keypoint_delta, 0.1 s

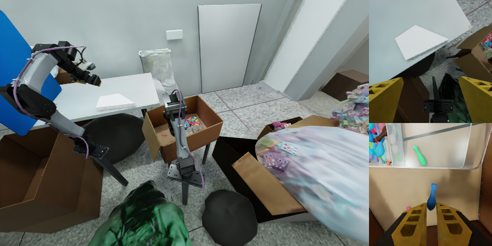R -64 798 616, 16 99 4, 30 -1 -95, 12. L -566 416 709, 9 89 44, 97 1 -24, 93. Camera 715, 0 74 68, 100 -1 0

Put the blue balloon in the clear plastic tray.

R575482501482502492481503502 L500500500
